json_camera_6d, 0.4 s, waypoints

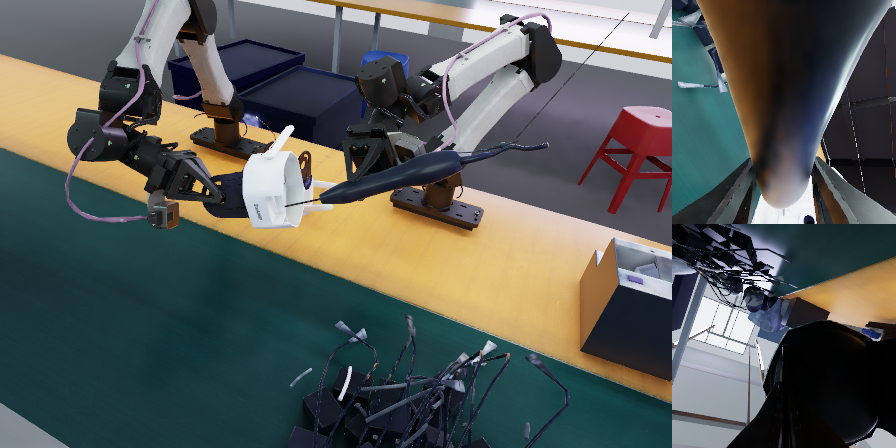R -191 -44 734, 87 49 -4, 16 -20 96, 3. L 35 -62 739, -35 76 -54, -35 -64 -68, 35. Camera 580, 7 -81 -58
{"right": {"position": [-0.191, -0.044, 0.734], "rotation": [-0.468, 0.845, 0.259, 0.165, -0.205, 0.965], "gripper": 0.003}, "left": {"position": [0.035, -0.062, 0.739], "rotation": [0.867, 0.045, -0.496, -0.355, -0.644, -0.678], "gripper": 0.035}}

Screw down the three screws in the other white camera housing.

{"right": {"position": [-0.183, -0.051, 0.733], "rotation": [-0.429, 0.864, 0.263, 0.153, -0.218, 0.964], "gripper": 0.000}, "left": {"position": [0.027, -0.068, 0.733], "rotation": [0.859, 0.077, -0.506, -0.332, -0.669, -0.665], "gripper": 0.000}}
